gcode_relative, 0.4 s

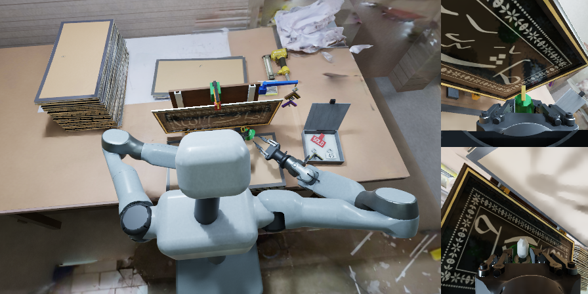R 392 -250 170, 80 55 -23, -59 69 -41, 31. L 425 -200 195, 66 -69 -29, -32 -61 72, 28. Camera -193 -37 1215, 47 -3 -88, -9 -100 -1

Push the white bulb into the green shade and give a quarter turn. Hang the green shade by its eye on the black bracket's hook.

T1 G91 G1 X-4.4 Y-16.4 Z3.5 A2.9 B1.6 C-2.3 S32.3
T2 G91 G1 X0.0 Y0.0 Z0.0 A0.0 B0.0 C0.0 S0.0
